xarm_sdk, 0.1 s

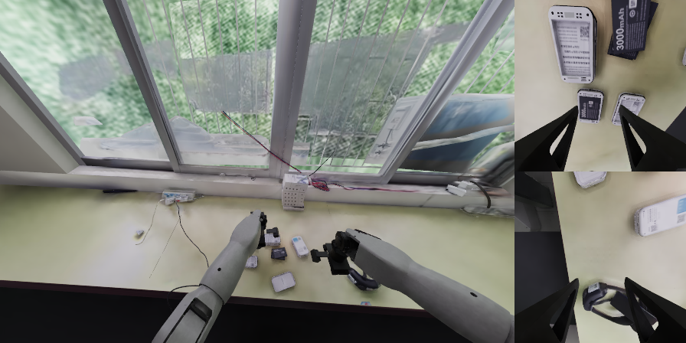R 449 -262 130, 0 0 -100, 100 0 0, 71. L 582 61 72, 2 0 -100, -100 -5 -2, 64. Base. Camera 156 59 905, 77 1 -64, 0 -100 0
right.set_servo_cartesian([448.8, -261.7, 130.3, 179.7, -0.2, 90.0])
right.set_gripper_position(670)
left.set_servo_cartesian([581.9, 61.2, 71.7, -179.0, -0.1, -87.2])
left.set_gripper_position(605)
base.move(0.0, 0.0, 0.0)

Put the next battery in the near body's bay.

right.set_servo_cartesian([449.1, -261.6, 130.4, 179.8, -0.3, 90.0])
right.set_gripper_position(679)
left.set_servo_cartesian([570.1, 32.8, 72.4, -179.4, -0.2, -84.0])
left.set_gripper_position(608)
